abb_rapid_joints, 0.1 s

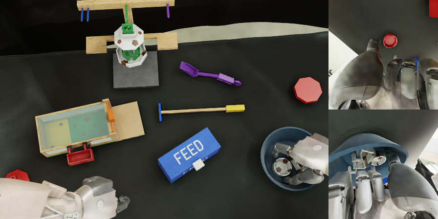R joints 123 -71 -85 99 -95 -27 11, 320 -329 22, -5 25 -97, -97 -23 -1, 57, tips -53 -64 202, -50 -133 201, -22 -78 97, -3 -80 91, 16 -86 80. L joints 124 -26 -82 121 -135 -25 -23, 284 150 55, 25 7 -96, 26 -96 0, 72, tips -54 57 198, -53 142 199, -25 79 98, -3 80 93, 15 86 83. Camera 169 10 1055, 32 -4 -95, -12 -99 0
T_ROB_R: MoveAbsJ [122.7,-71.3,-84.5,98.8,-94.7,-27.2,10.9], vmax, fine, tool0;
T_ROB_R: g_MoveTo 57.1;
T_ROB_R: Set_thumb [-53.2,-64.2,201.8];
T_ROB_R: Set_index [-50.0,-133.1,201.3];
T_ROB_R: Set_middle [-21.8,-78.4,97.5];
T_ROB_R: Set_ring [-2.6,-79.9,90.9];
T_ROB_R: Set_little [15.7,-85.6,80.3];
T_ROB_L: MoveAbsJ [123.6,-26.0,-82.2,121.3,-135.1,-25.4,-23.1], vmax, fine, tool0;
T_ROB_L: g_MoveTo 71.8;
T_ROB_L: Set_thumb [-54.4,56.9,198.5];
T_ROB_L: Set_index [-52.8,142.4,198.7];
T_ROB_L: Set_middle [-24.7,78.6,97.6];
T_ROB_L: Set_ring [-2.9,80.2,93.5];
T_ROB_L: Set_little [15.0,85.5,82.9];

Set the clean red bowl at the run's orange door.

T_ROB_R: MoveAbsJ [122.7,-71.3,-84.6,98.9,-95.1,-27.5,10.6], vmax, fine, tool0;
T_ROB_R: g_MoveTo 60.5;
T_ROB_L: g_MoveTo 74.0;
T_ROB_L: Set_thumb [-54.2,57.3,198.5];
T_ROB_L: Set_index [-52.5,141.8,198.8];
